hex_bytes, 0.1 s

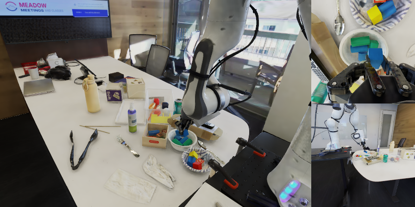R 148 520 711, -8 98 21, -79 7 -61, 30. Camera 648, 1 46 89, 100 -2 0

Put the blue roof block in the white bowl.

7F3807834800800800FFF
